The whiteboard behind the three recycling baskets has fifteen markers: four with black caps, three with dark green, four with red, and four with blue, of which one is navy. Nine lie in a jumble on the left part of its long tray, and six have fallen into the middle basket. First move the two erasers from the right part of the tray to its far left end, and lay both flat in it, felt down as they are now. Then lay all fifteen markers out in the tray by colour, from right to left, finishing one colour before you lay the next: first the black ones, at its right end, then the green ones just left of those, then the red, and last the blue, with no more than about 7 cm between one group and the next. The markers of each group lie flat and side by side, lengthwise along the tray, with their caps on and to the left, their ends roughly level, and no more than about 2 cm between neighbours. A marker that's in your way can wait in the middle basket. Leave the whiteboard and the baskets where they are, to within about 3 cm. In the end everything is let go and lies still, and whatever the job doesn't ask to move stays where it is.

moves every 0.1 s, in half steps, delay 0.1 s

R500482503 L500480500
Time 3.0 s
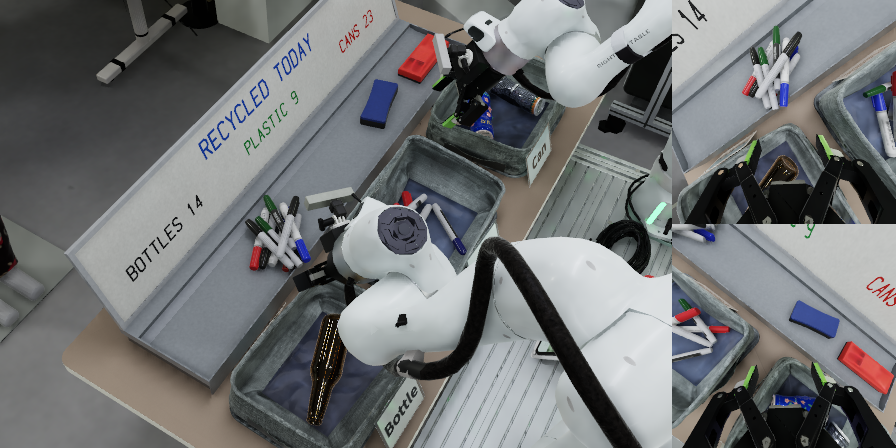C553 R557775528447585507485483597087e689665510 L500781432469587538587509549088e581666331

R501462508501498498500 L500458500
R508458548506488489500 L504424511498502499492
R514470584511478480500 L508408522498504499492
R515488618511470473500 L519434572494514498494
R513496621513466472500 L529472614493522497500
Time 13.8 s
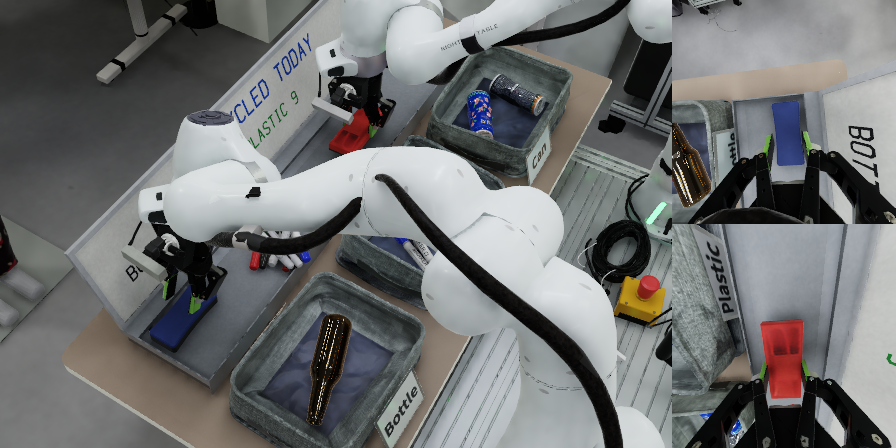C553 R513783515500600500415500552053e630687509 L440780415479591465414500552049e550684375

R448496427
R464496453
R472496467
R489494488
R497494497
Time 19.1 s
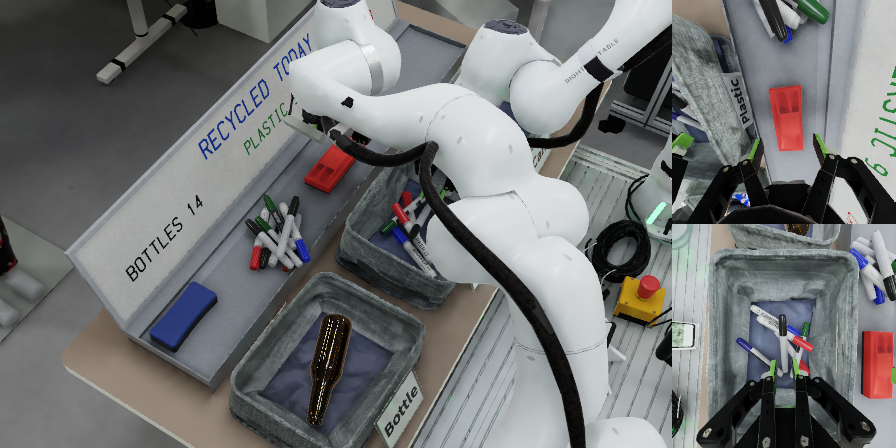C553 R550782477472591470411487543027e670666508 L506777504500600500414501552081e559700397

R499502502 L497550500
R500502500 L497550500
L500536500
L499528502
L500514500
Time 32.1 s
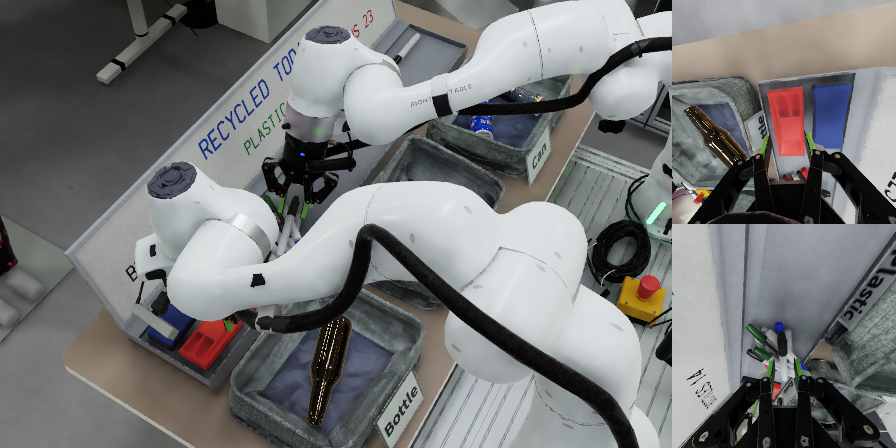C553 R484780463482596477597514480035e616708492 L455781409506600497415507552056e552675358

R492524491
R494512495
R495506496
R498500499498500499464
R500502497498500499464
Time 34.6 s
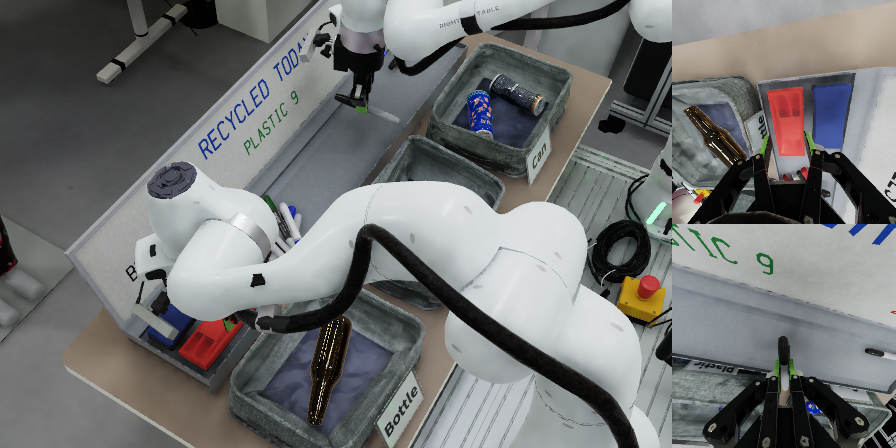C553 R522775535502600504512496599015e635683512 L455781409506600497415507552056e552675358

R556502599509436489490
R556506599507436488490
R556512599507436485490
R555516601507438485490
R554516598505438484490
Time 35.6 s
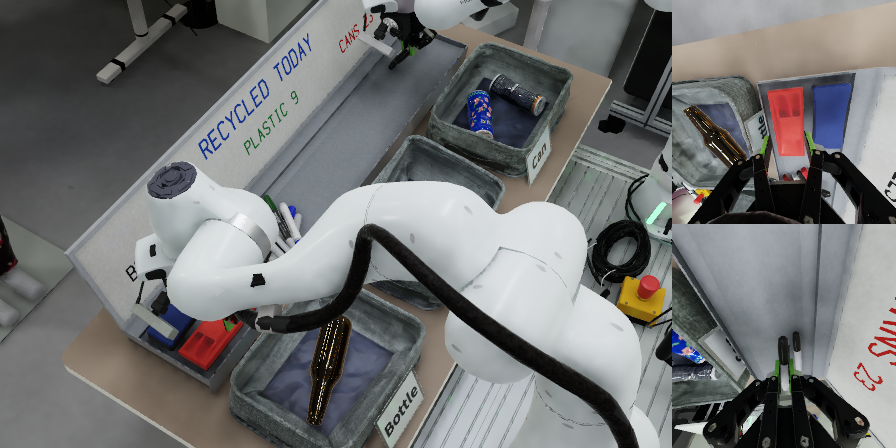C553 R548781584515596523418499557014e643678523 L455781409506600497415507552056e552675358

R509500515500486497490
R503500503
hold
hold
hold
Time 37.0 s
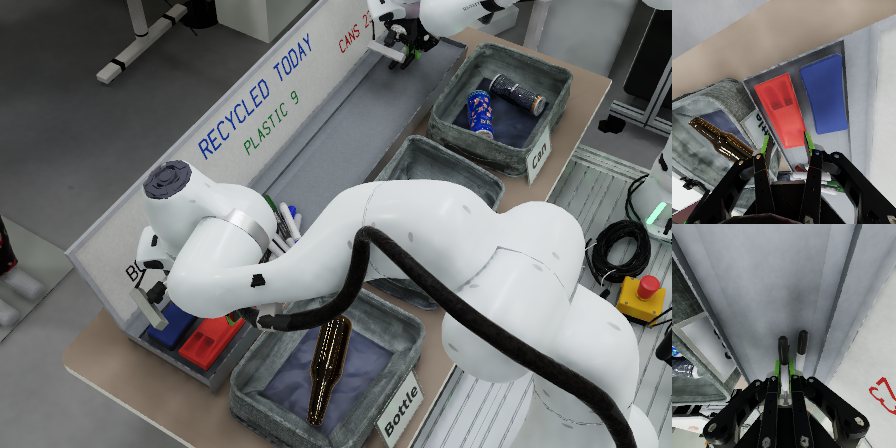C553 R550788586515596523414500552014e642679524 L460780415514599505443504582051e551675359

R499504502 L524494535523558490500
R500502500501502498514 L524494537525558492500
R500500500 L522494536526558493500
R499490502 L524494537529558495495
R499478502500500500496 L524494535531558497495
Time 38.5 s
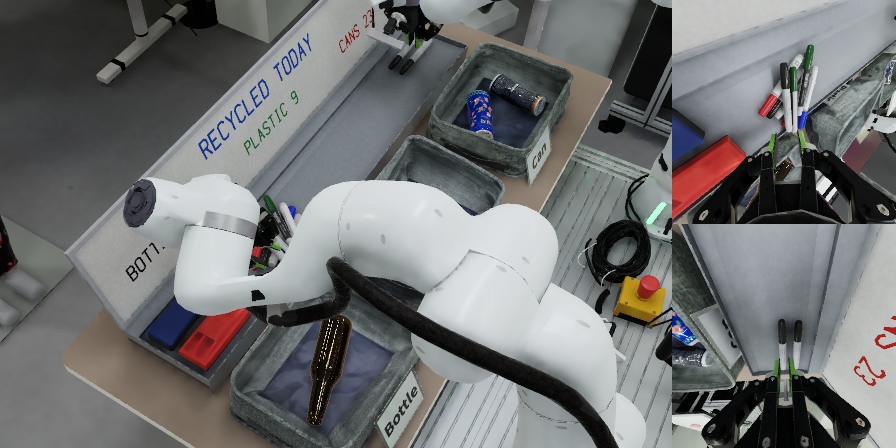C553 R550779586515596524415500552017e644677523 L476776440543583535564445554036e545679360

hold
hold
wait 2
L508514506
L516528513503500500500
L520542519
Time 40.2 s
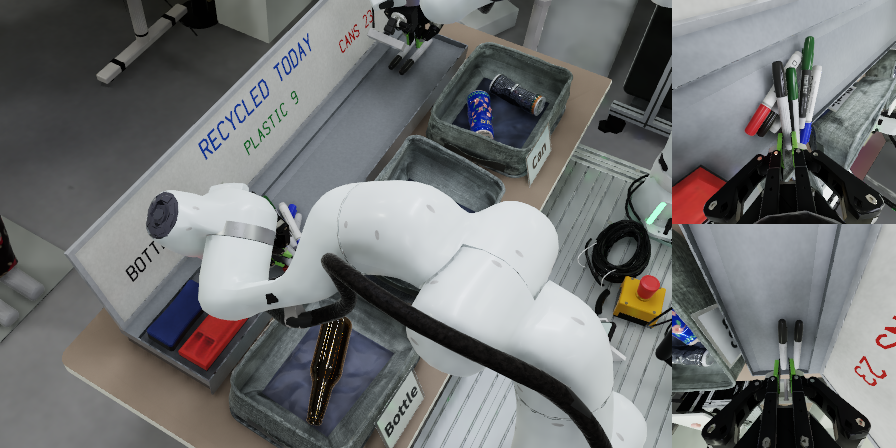C553 R550779586515596524415500552017e644677523 L482786444542583537564444552014e546679362

L501474498499502502486
L509454518501510508486
L516444531500520516490
L531458564500536528490
L535476580501546537490
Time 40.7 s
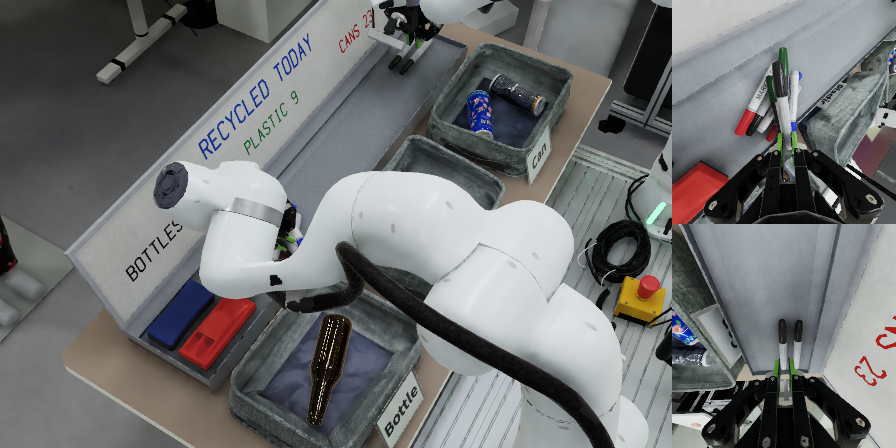C553 R550779586515596524415500552017e644677523 L485776451538587532578452541014e549678363

L539490588500552538490
L536492583498552537490
L530496581496554533490
L533502583495554532490
L533516586490556531490
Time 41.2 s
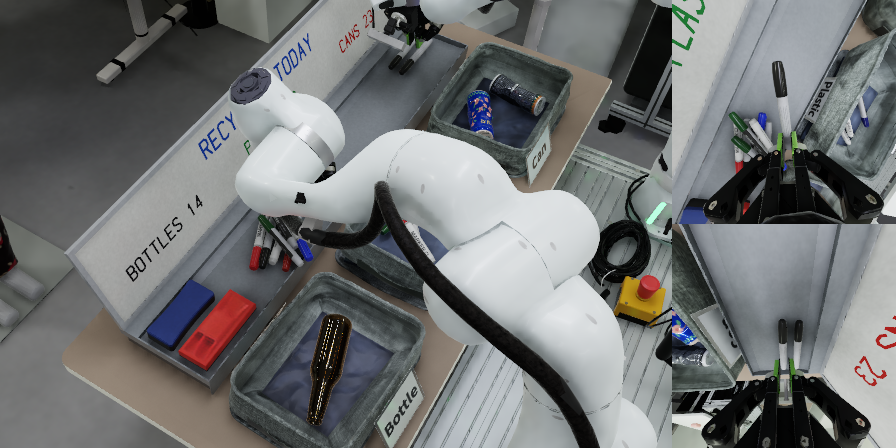C553 R550779586515596524415500552017e644677523 L497776476517597514598484490014e553682373

L533524586489556530490
L530532581487552526490
L526534573487548523490
L517524552490536515490
L511514537492524509490
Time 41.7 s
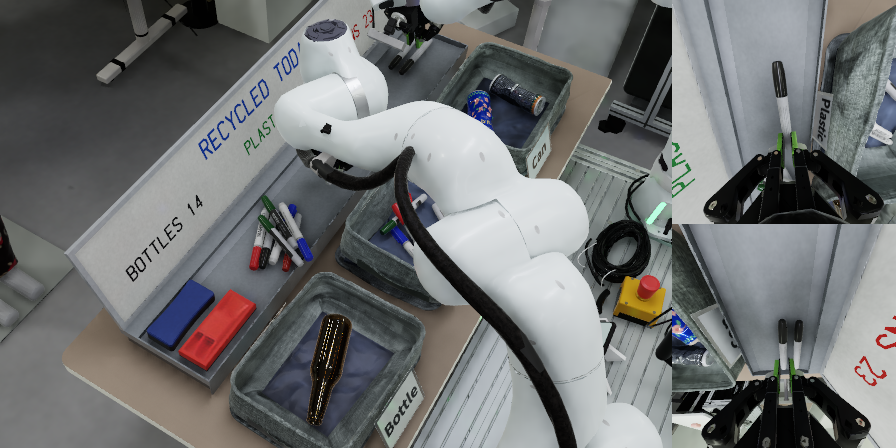C553 R550779586515596524415500552017e644677523 L505784494501600501587500450014e554690386

L498502512496510505490
L497498503
hold
hold
hold
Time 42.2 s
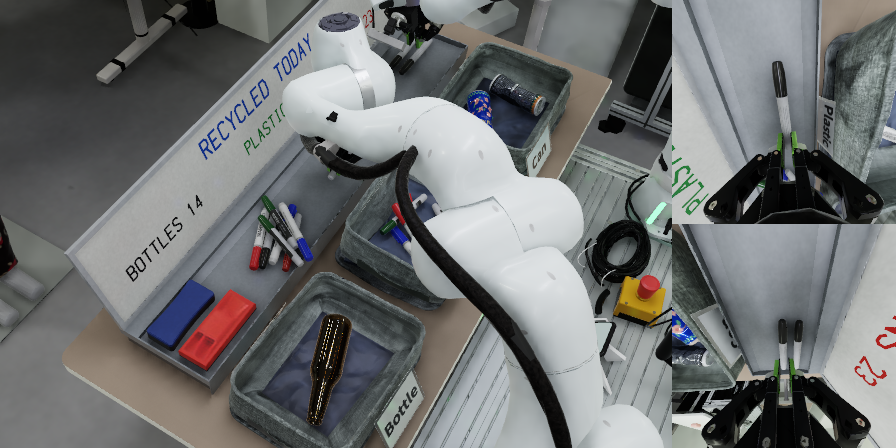C553 R550779586515596524415500552017e644677523 L505784495500600500586500448014e554694389

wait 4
L500516500
L497532500
L499538502
L497532503
L499512502
L499506502
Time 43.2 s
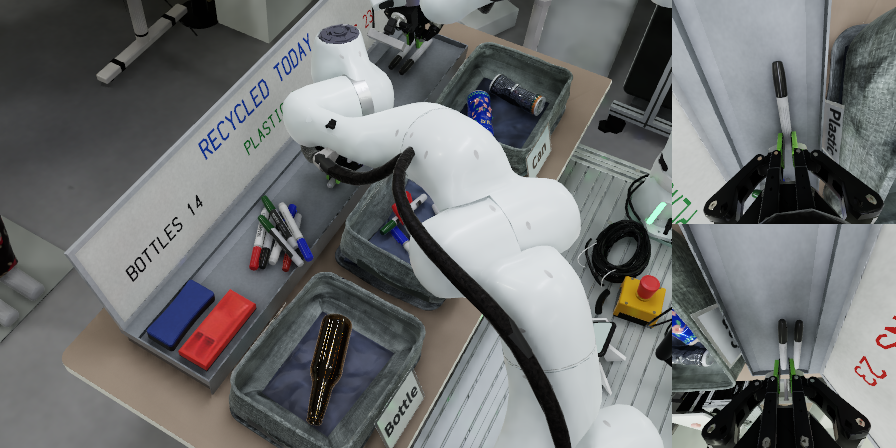C553 R550779586515596524415500552017e644677523 L504790495500600500586500448014e554695390

L499506502500500500514
L499506502500500500506
L499492502500500500506
L500474500
R493500484 L498454493500498497500
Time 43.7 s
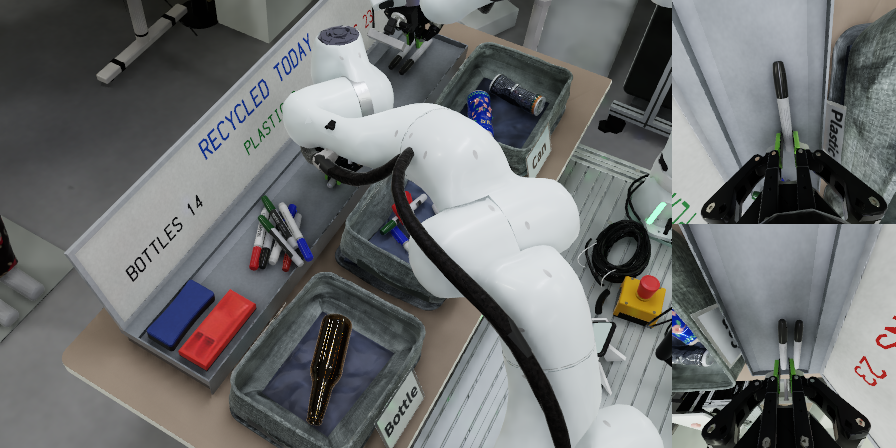C553 R550779586515596524415500552017e644677523 L504788495499600500586501448020e553694389

R484500469497500500500 L497450487498494496500
R469500436495500503500 L480462458499472486500
R463498421492500504500 L469472431498454480500
R454498401491500505506 L453480408496446476500
R450496393491502505506 L461482409493444477500
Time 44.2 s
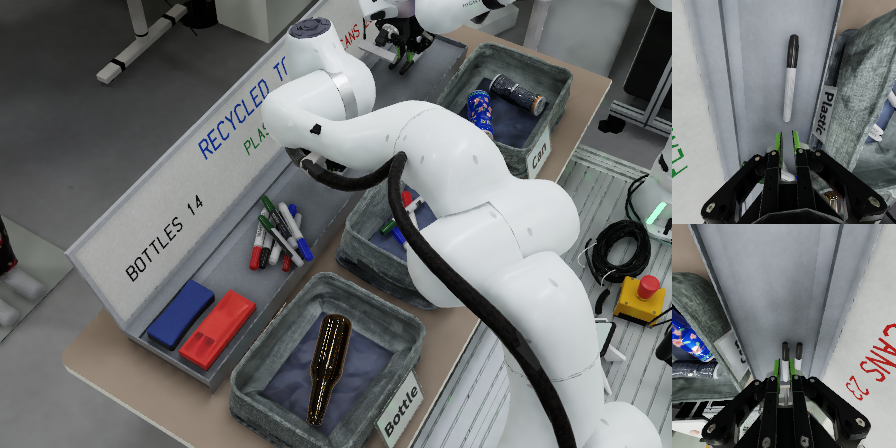C553 R540779567511598518415500552020e642678520 L496779480513599499597487482020e550690383

R447498390491500505507 L467484414489442476506
R449498392491500505500 L462484413489442476506
R448498393491500505500 L458482412486444476509
R449496394491500505500 L461482412485446475505
R449496392489502504505 L466482421483450476506
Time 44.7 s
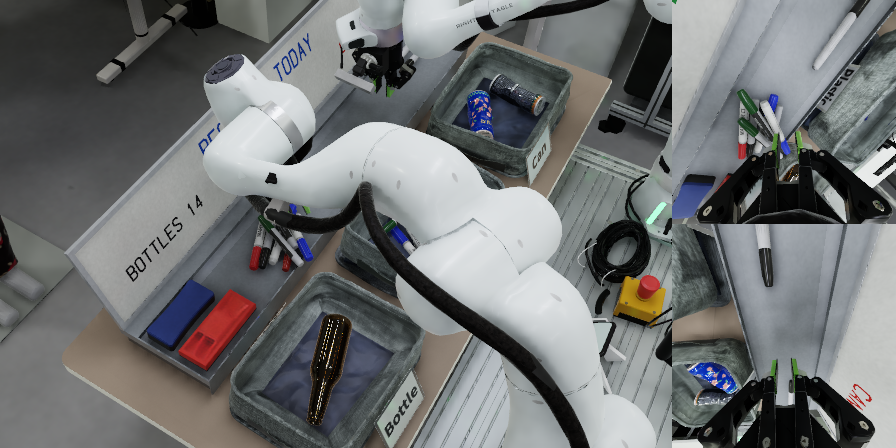C553 R528778541506599511414499552025e638681515 L486776458532595499590469531031e545687376

R449496392489502504505 L465484428482454478500
R448496393492500504506 L475486449484468485500
R446498392492500504500 L484490469490480490500
R453498405492500504500 L496494492497490495500
R459496420492500504500 L501496498
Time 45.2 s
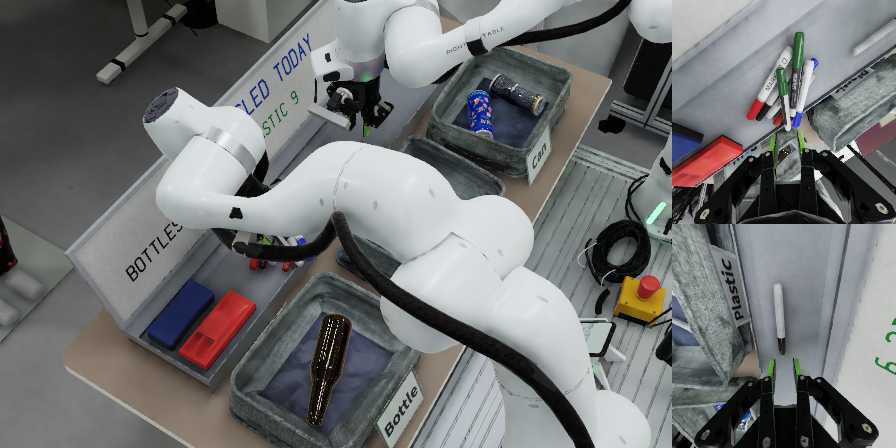C553 R514778511502600503415500552032e631686510 L480774445544590499574465558034e540689373

R473496447493500502500
R482498459 L502496504
R491498482 L502496504
R497498495
hold
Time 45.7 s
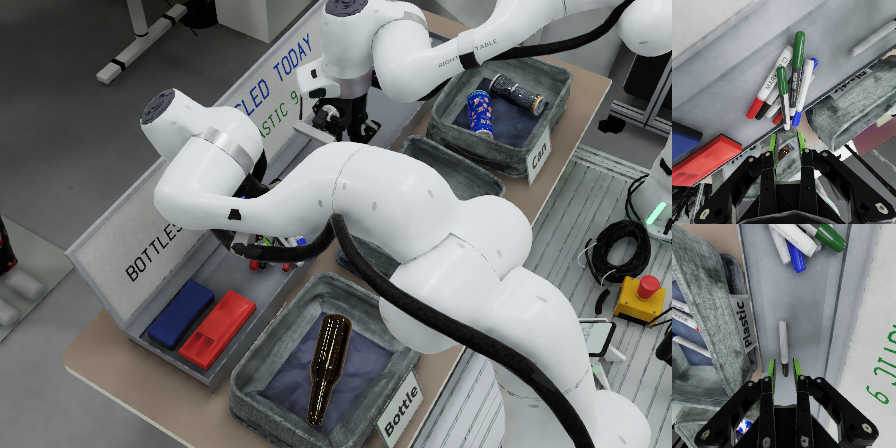C553 R510778504501600501415500552032e628689508 L480774446544590499574464557034e540688373

hold
hold
hold
R503516500 L505502494511496509500
R502534501 L509506489522492518500
R499550502 L523524485523492519500
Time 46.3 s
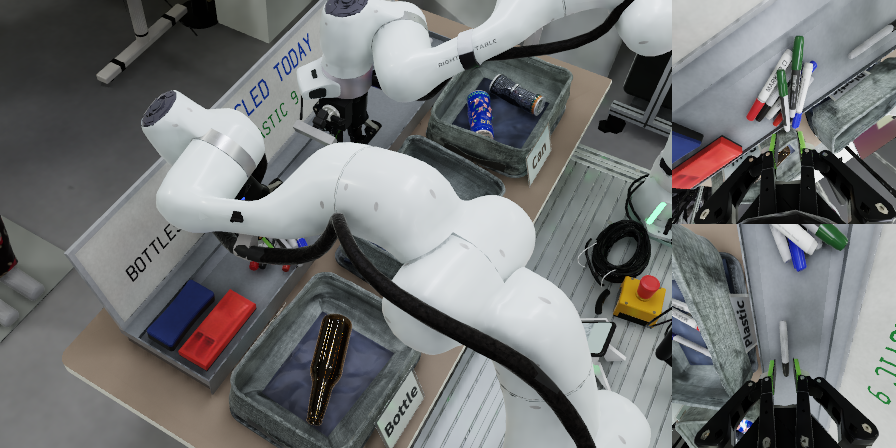C553 R511780504502600501415501552032e627690508 L480774446539592507574464557034e542686370

R496552499500498503500 L530542488520494516500
R498540499 L522552505511496509500
R500530500 L516542505
R499514502 L509522505
R496508502 L505520507
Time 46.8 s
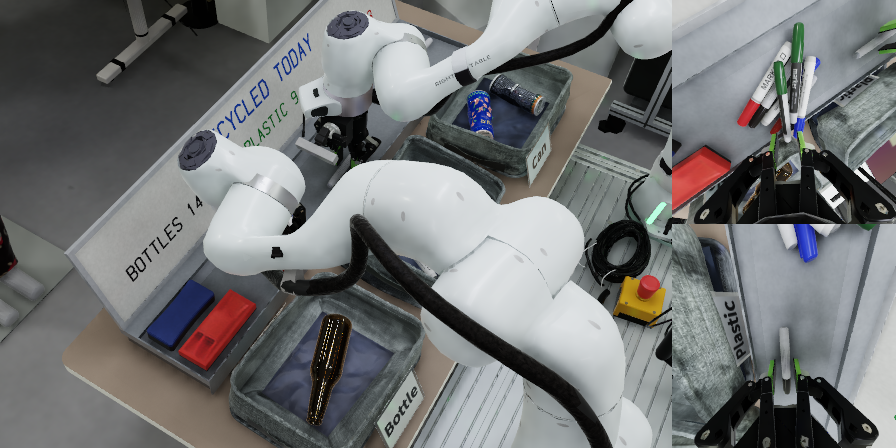C553 R511790504501600501414500551032e626691508 L485783445532593516575464556034e550678364

R497504500500500500468 L505516504
R499504502500500500468 L503510503
R499504502500500500470 L502502501500500500466
R497502500500500500480 L503502500500500500466
R497486500500500500485 L503502500500500500471
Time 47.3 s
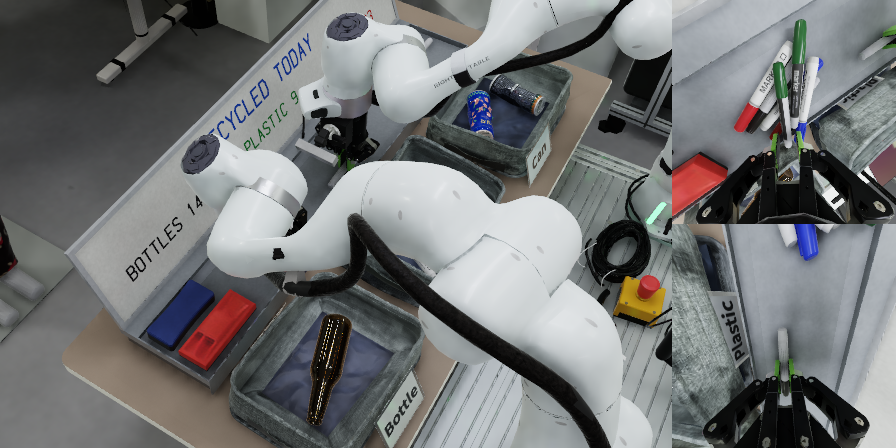C553 R511790504501600501414500551014e627690509 L486785445533593516575464556016e550678364

R497468500500500500485 L502502501500500500481
R509446518500518500486 L502484501500500500488
R522436533500536500490 L502468501500500500488
R534442553500554500490 L513440503502508504488
R540454558500566500490 L525428505501516508490
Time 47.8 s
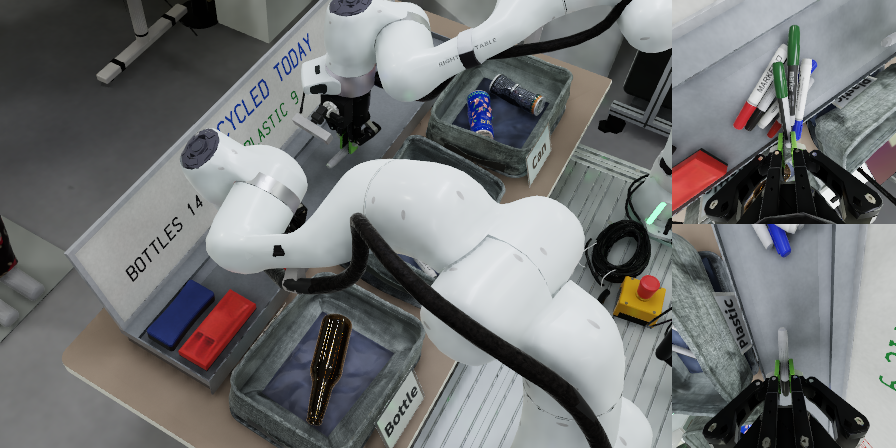C553 R514777511501600501429500571014e630687510 L486779446532593517576464554012e552677362

R541462564500570500490 L553416517502534517490
R541462561500568500490 L572410525502548523490
R541466561500568500490 L587418532503556525490
R539472560500568500490 L588428528500558526490
R541480561500568500490 L587456529498560524490
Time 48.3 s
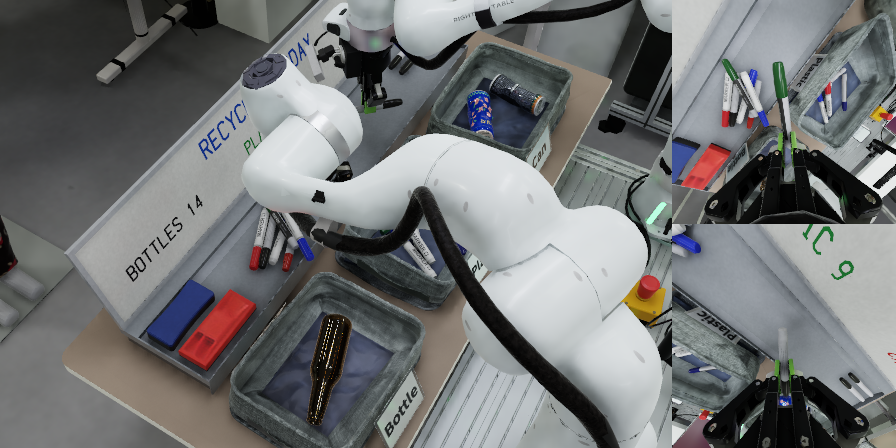C553 R524768529501600500493500600014e640679513 L507756454517598507598482508012e564671356

R541484561500570500490 L590472532497562523490
R540490558502570501490 L590498532495564522490
R539494560502568501490 L587514532492564522490
R538498561500568503490 L584544532491562521490
R538500561499568502490 L582566533491560518490
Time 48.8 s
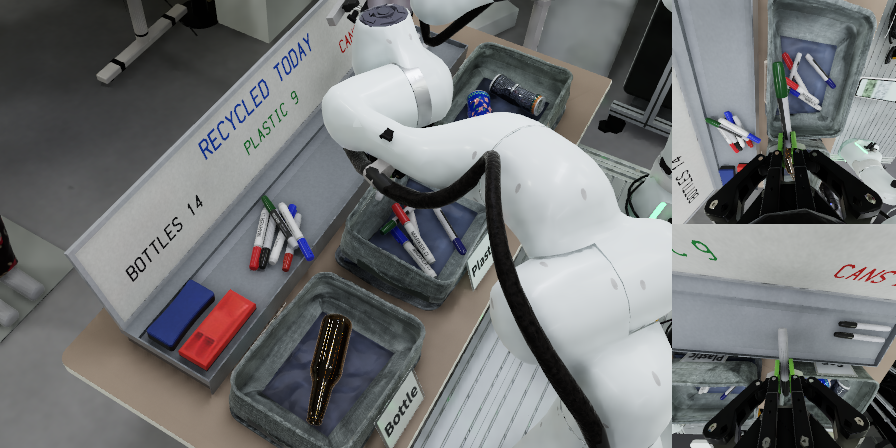C553 R534765544501600500550499587014e646675516 L529757462501600496590497456012e570670356

R538504561499568502490 L573594531489554514490
R536508560500568500490 L564604529490548512490
R538514561502568501490 L551598523490540510490
R538516561502568501490 L545586521491534508490
R539522560500570503490 L530558514492524507490
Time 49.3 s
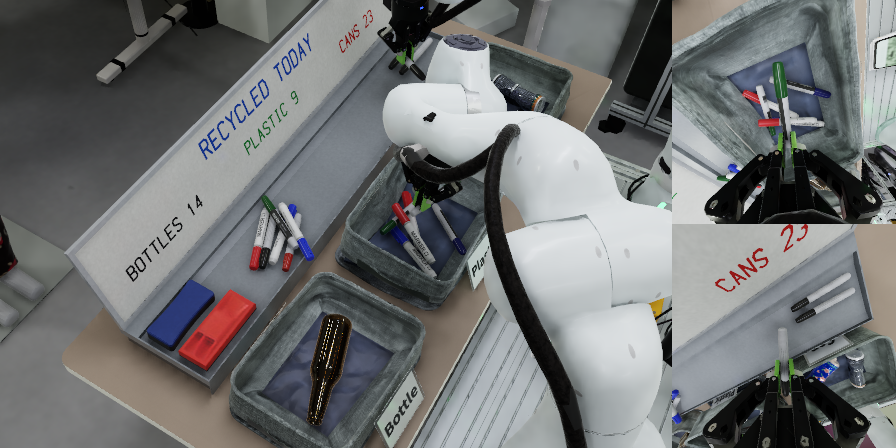C553 R543768561501600500592499539014e651673519 L546782469489599488564498423012e571673365

R538526561499570502490 L521540512496516505490
R538534561500568500490 L506514505499508504490
R536538560500568500490 L499500502
R533542560502568501490
R535544562502568501490
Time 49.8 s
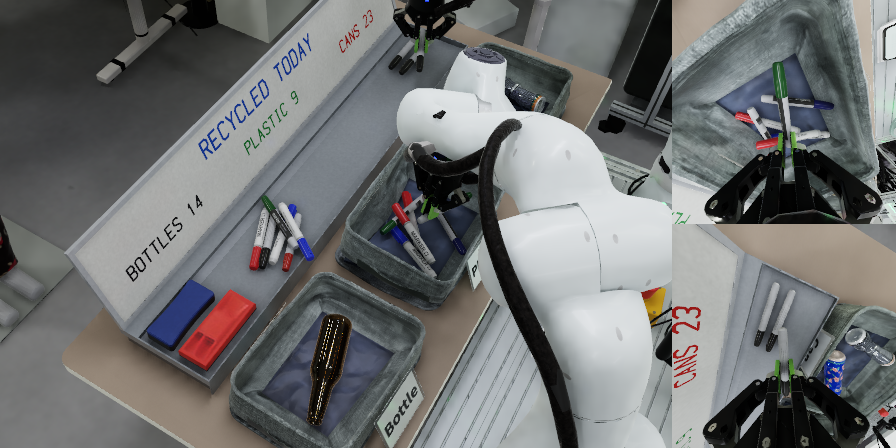C553 R554777579501600500595499469014e652673522 L549787471486598488558498418012e571675370

R527536550502554501490
R518526535499538502490
R506512515499518502490
R502504504
hold
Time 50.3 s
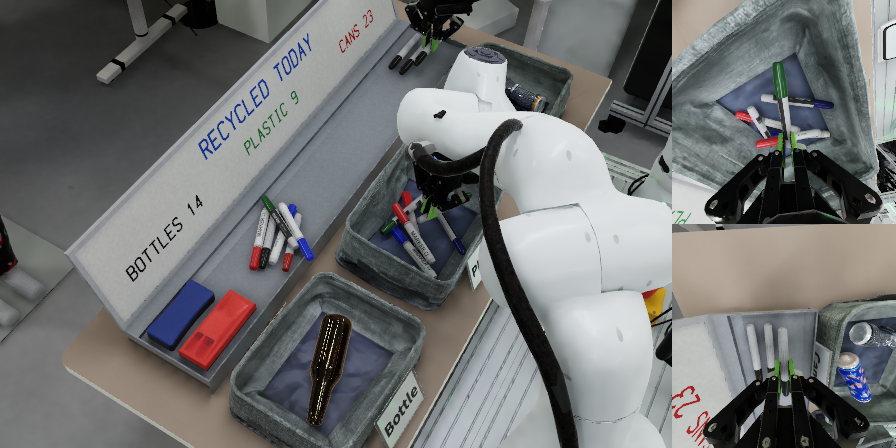C553 R558782585500600499586500448014e651673523 L549786470485598488558498418012e571675370

hold
hold
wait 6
R500516500 L499518502500500497490
R500532500 L499534502
R500538500 L500540503
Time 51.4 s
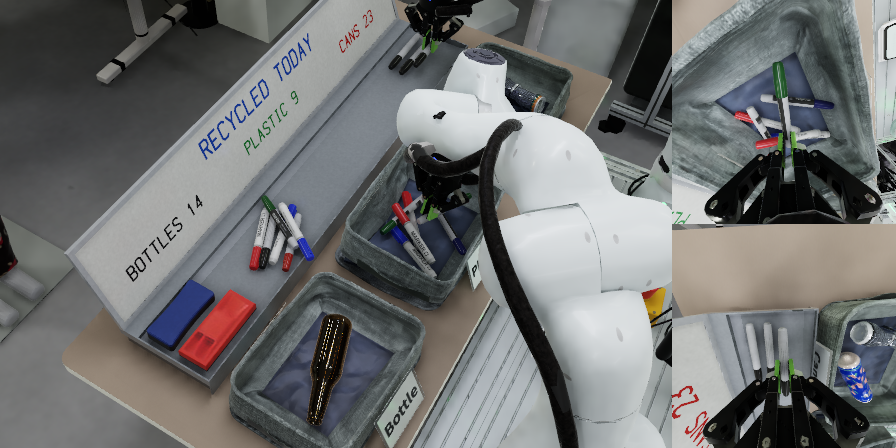C553 R558784585500600499585500448014e651674523 L548789470486598487558498419012e571675370

R497532500 L500530503
R497514500 L500510503
R499506502 L500504500
R499500502500500500514 L500504500501500498514
L500504500501500498506
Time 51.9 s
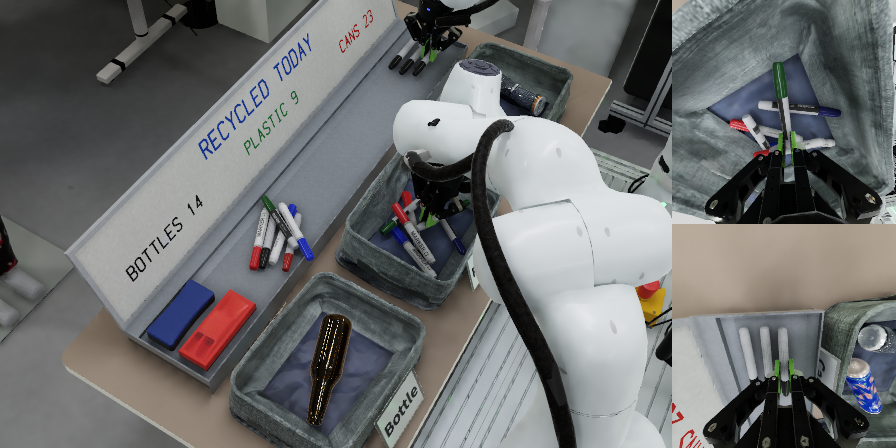C553 R558788585500600500585500448014e649674523 L549793471486598488558498418012e570676372

R497490500 L500490500501500498505
R497480500500500500496 L500472500
R500468500501500498489 L494450501500496500500
R503464500501500498491 L490440500502492501500
R503468500 L456430503507476503500
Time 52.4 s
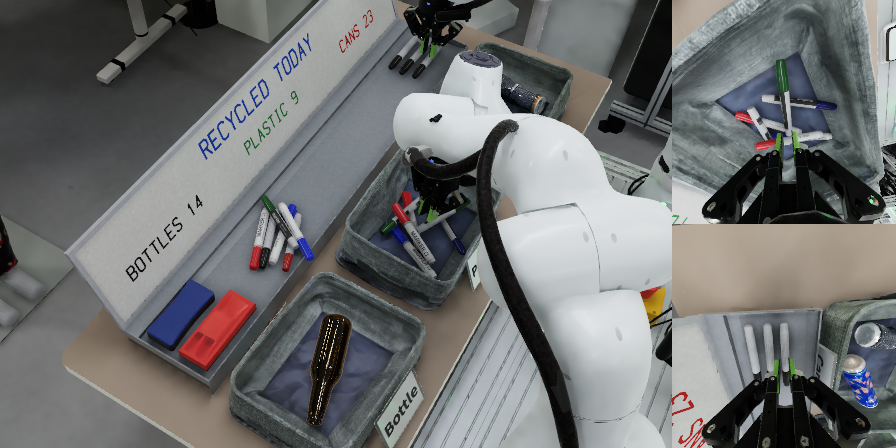C553 R557782585499600500585501448017e651674523 L546783471486598489562501422018e570674368

R503472500 L428422503513460506500
R502484501 L399420503518450507505
R500494500 L395426505521446506505
L390450509523440506510
L384468509523438506506
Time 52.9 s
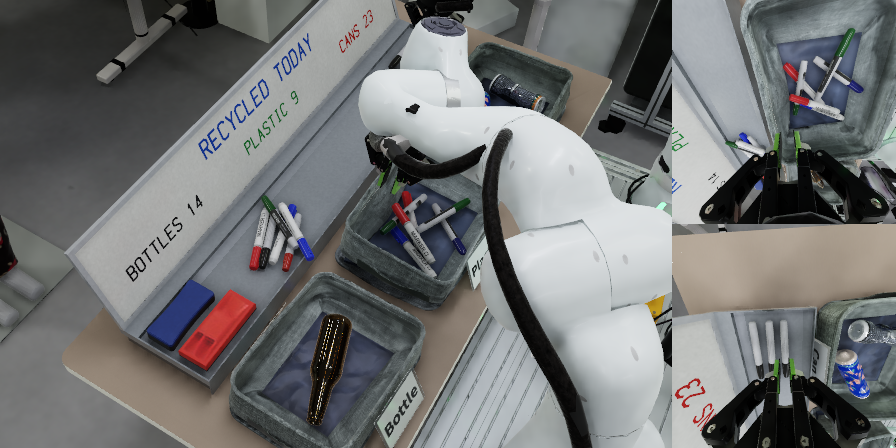C553 R558779585499600500585500448017e653673523 L522765472482598499589515458025e569672363

L382494510525438505510
L382504512526438503505
L380522511527438499506
L382530512527438499500
L392538513525444497500
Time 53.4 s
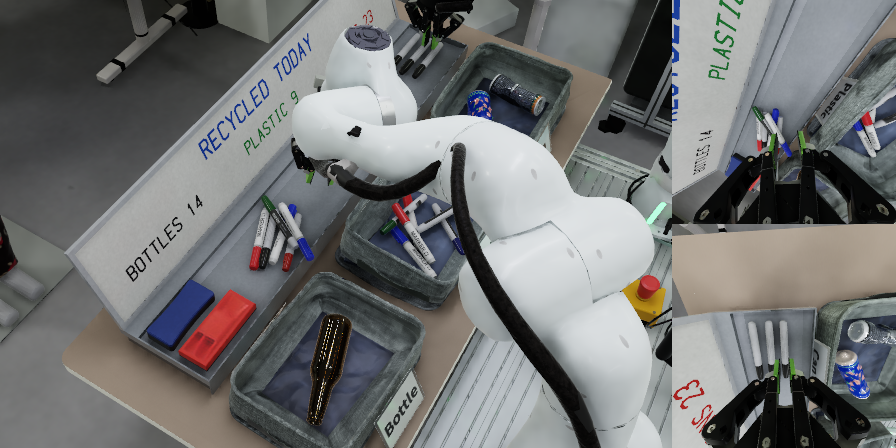C553 R558779585500600500585500448017e653673523 L487768474477597511595519525035e561675366

L405538513524450499500
L434530508517466498500
L454520506511478499500
L483508505505490497500
L495500503
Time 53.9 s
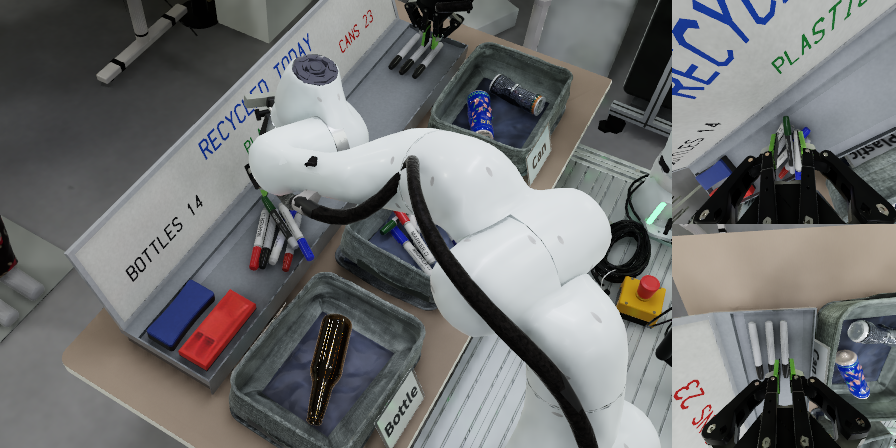C553 R558779585500600500585500448017e653673523 L474774475475595517586514548035e556679370

hold
hold
hold
hold
L495518503
L491536505500498500500
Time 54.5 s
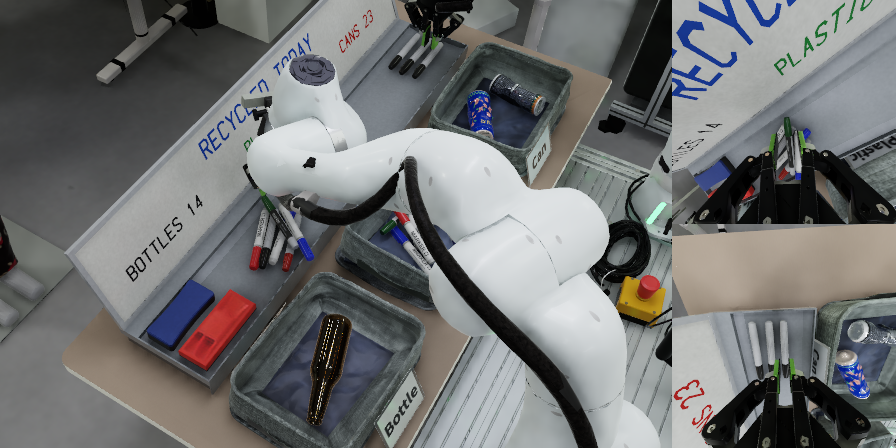C553 R558779585500600500585500448017e653673523 L474775475476596517587514548035e555680371

L485550509
L486548511
L488534508
L491526508
L493514505
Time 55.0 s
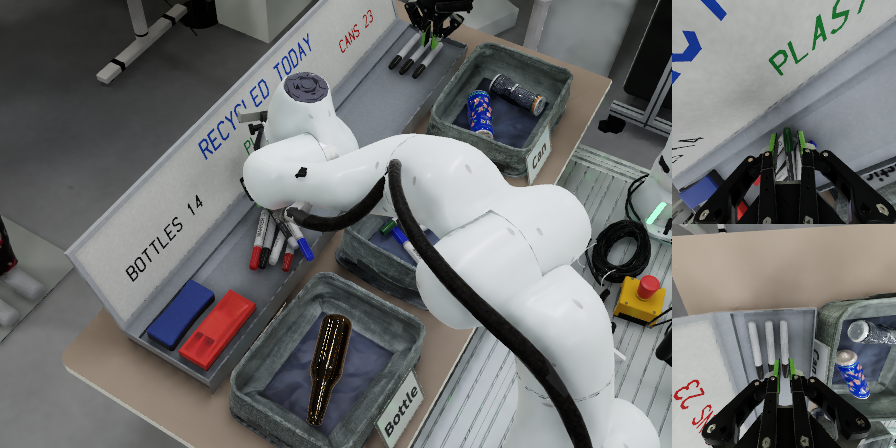C553 R558779585500600500585500448017e653673523 L472786477475596516586514549035e552683375

L496508502
L497502500500500500465
L499502502500500500465
L499502502500500500469
L499504502500500500480
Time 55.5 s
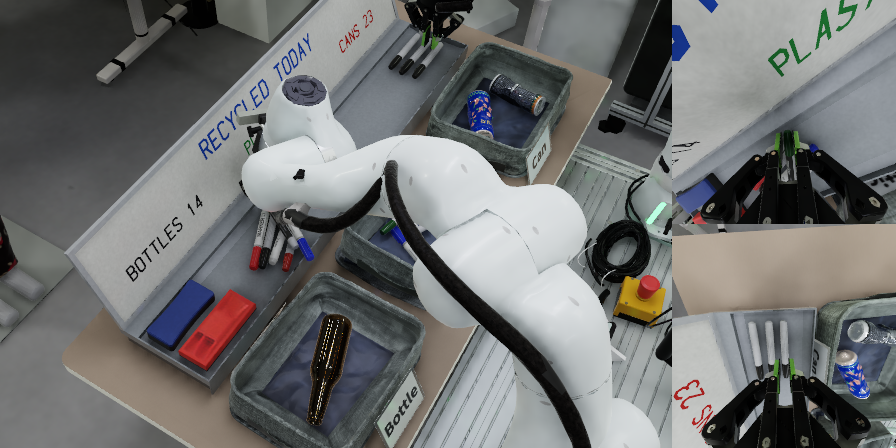C553 R558779585500600500585500448017e653673523 L471786477475596516586514549016e552683375

L499486502500500500484
L499470502500500500484
L500438500500500500484
L504418498
L533406488501498498490
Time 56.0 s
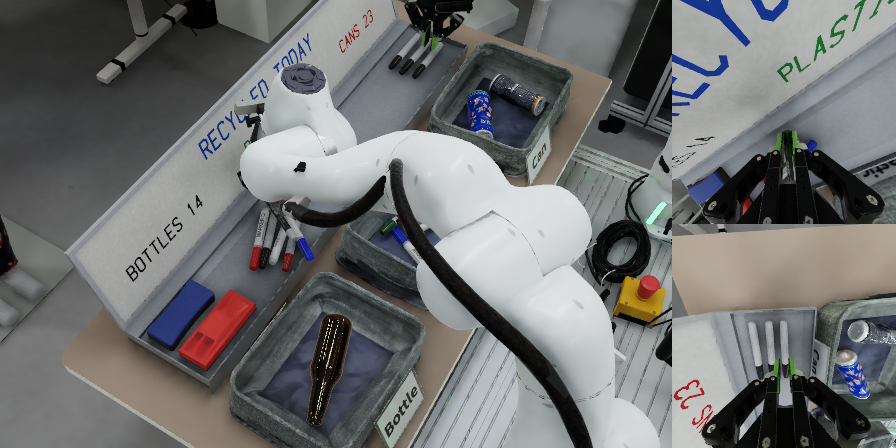C553 R558779585500600500585500448017e653673523 L471775477475595517586514549016e555681372

L559406478
L599440464504494498490
L616474455506492499490
L627506451506492499490
L626504455507492501490
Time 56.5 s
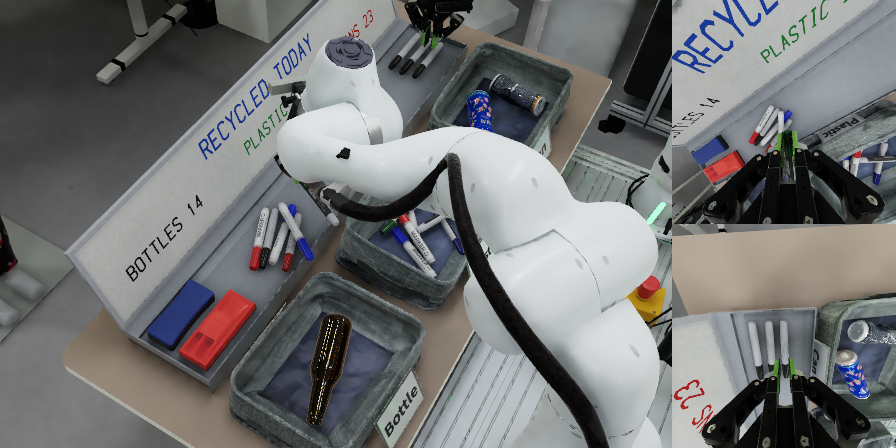C553 R558779585500600500585500448017e653673523 L495762470476595519584510554016e566671357

L624500464508490499490
L628502472511488499490
L614540487511488499490
L597574498511488499490
L565600509510490498490
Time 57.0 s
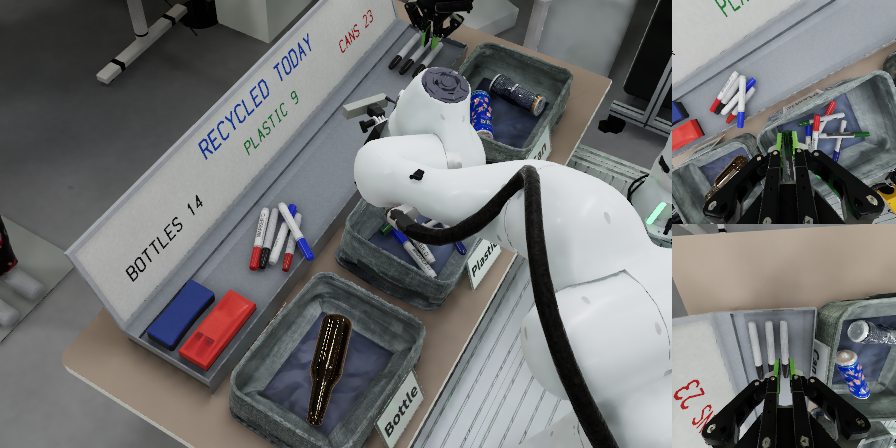C553 R558779585500600500585500448017e653673523 L526769464476594525578503562016e576667345

L544598510507492498490
L522568508504494501490
L516546505504496501490
L506516502
hold
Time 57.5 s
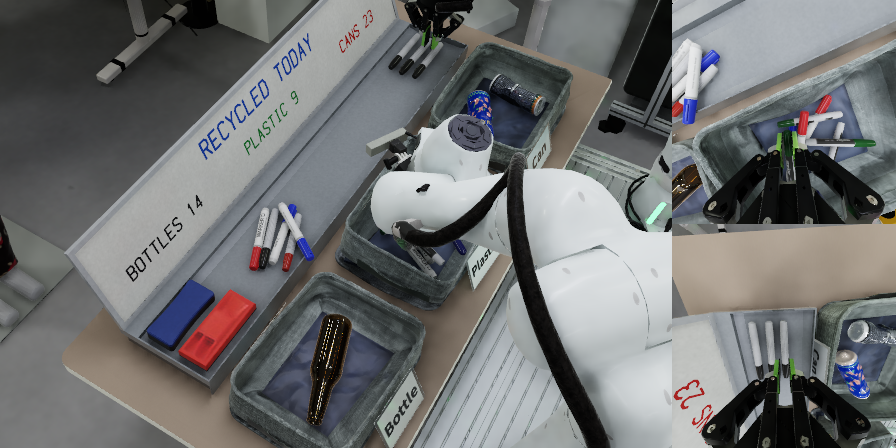C553 R558779585500600500585500448017e653673523 L533786466476593527575500566016e574668351

hold
hold
hold
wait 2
L500516500
L500532500498500499490
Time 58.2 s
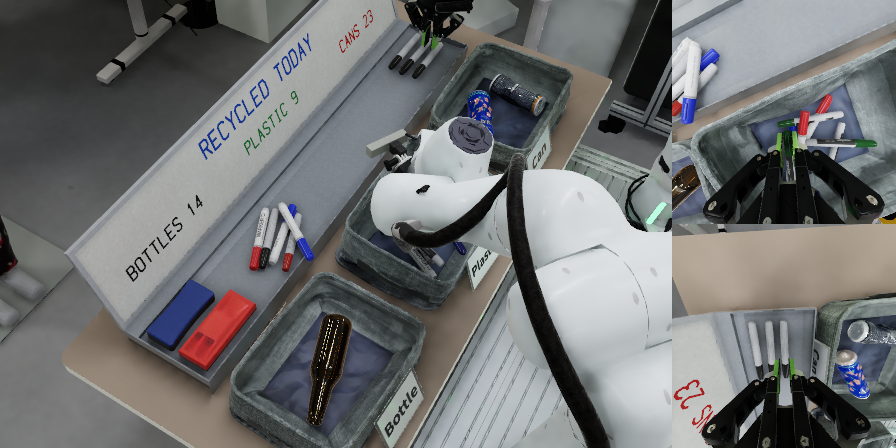C553 R558779585500600500585500448017e653673523 L533786465476593527575500566016e574668351

L500538503
L499532504
L499512504
L499504502
L499500502500500500514
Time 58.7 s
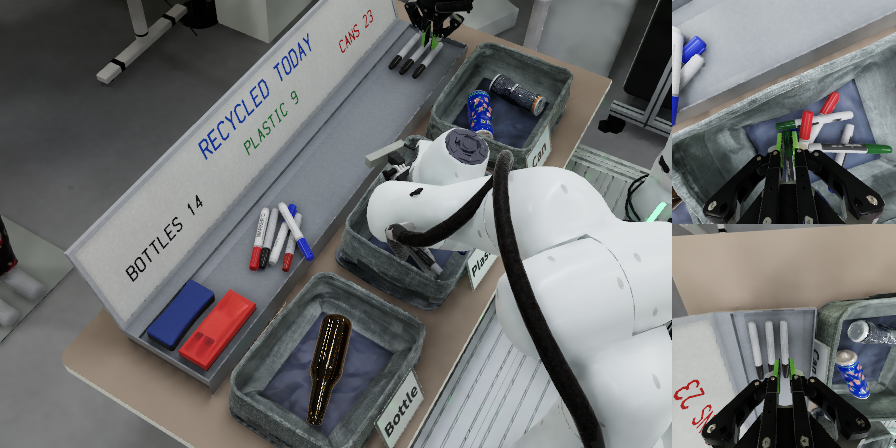C553 R558779585500600500585500448017e653673523 L533792466477593527575500566016e572669354

L499500502500500500506
L499488502500500500506
L499476502
L498460499
L501454498
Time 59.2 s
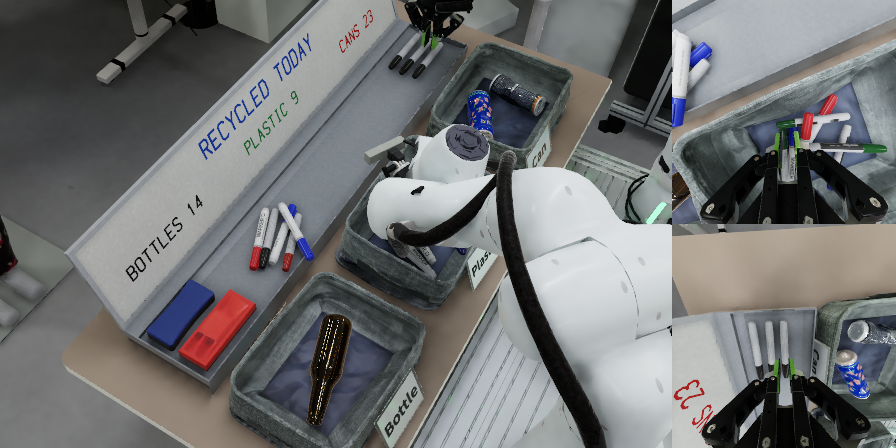C553 R558779585500600500585500448017e653673523 L532788466476593527575500566021e573668352

L485436496497504497500
L472420493493508497500
L444410486489512494500
L433414484488516493500
L410446481489518491509
